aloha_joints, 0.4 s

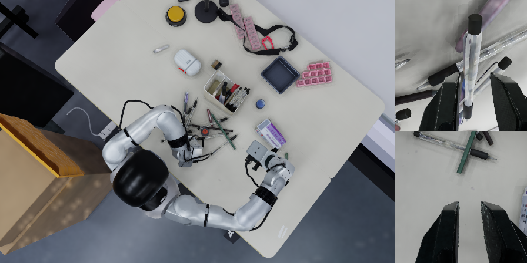R joints -76 -76 69 28 36 -3 86, 295 -208 133, -4 53 -85, 100 7 -1, 16. L joints -108 5 -109 -16 -19 58 -70, 188 30 35, 10 44 -89, -57 76 31, 23. Camera 138 -98 1328, 8 8 -99, 63 -77 -1
[-1.885, 0.094, -1.910, -0.273, -0.336, 1.017, -1.222, 0.28, -1.326, -1.319, 1.199, 0.482, 0.635, -0.045, 1.495, 0.20]

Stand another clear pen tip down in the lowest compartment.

[-1.827, 0.070, -1.952, -0.276, -0.315, 1.057, -1.164, 0.28, -1.326, -1.319, 1.199, 0.482, 0.635, -0.045, 1.495, 0.19]
